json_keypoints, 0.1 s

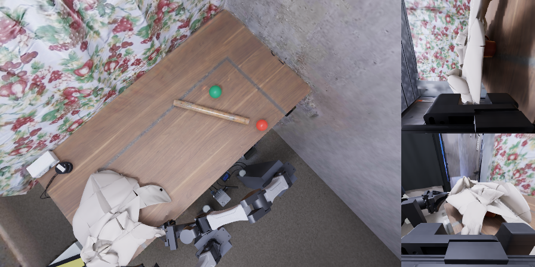R 247 377 105, 53 83 -19, 84 -54 0, 38. L 261 620 116, 100 -8 -2, -2 -7 -100, 12. Camera 312 47 1230, 13 -12 -98, -69 -73 0
{"right": {"points": [184.3, 277.6, 128.3, 222.9, 392.7, 105.4, 271.9, 361.6, 105.5]}, "left": {"points": [141.5, 629.4, 118.3, 260.7, 618.9, 100.1, 261.5, 621.1, 132.1]}}

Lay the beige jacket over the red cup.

{"right": {"points": [185.4, 277.3, 119.4, 239.0, 382.6, 96.1, 256.0, 372.1, 96.3]}, "left": {"points": [142.1, 631.1, 113.3, 261.5, 621.2, 101.3, 262.0, 622.4, 121.2]}}
